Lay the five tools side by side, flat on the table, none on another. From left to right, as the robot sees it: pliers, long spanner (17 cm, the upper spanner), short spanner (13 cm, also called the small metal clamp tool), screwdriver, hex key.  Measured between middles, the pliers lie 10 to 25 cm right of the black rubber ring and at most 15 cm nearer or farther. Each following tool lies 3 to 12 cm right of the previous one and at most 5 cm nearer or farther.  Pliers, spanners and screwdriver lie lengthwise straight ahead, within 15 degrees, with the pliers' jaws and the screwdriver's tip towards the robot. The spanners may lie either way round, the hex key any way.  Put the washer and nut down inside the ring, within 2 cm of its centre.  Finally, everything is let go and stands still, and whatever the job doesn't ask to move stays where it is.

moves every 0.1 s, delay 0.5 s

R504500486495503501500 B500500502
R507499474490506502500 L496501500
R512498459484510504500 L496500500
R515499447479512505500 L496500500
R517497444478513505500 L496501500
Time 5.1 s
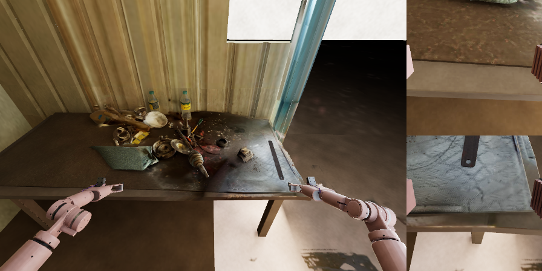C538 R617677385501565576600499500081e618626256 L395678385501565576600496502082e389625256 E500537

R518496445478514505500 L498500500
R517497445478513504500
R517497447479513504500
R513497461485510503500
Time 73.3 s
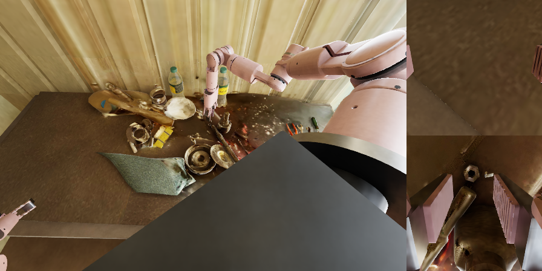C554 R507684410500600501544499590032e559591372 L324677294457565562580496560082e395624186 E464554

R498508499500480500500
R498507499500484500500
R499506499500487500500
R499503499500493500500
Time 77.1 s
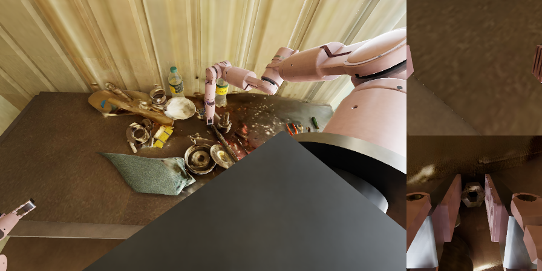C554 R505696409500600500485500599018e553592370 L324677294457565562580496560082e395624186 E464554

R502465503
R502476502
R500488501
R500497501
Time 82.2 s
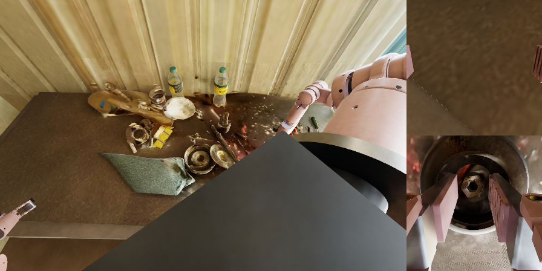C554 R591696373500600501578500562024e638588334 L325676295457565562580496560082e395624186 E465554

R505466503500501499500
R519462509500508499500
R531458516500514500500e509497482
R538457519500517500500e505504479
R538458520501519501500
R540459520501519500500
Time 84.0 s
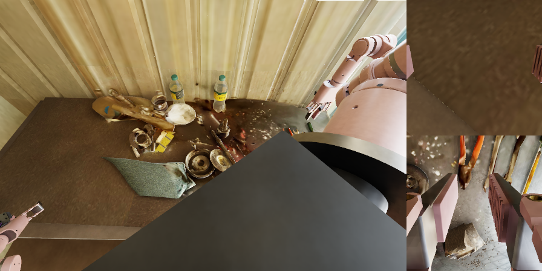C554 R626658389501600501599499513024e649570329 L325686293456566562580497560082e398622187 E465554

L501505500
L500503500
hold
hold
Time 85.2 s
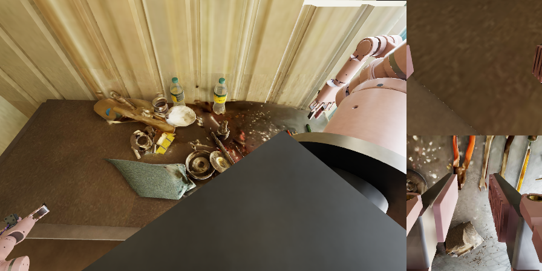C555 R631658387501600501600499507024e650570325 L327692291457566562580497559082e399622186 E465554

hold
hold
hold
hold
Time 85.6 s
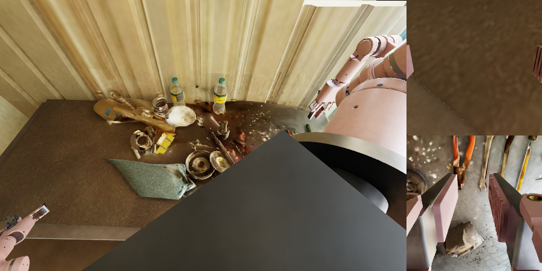C555 R631658387501600501600499507024e650570325 L327692291457566562580497559082e399622186 E465554

done
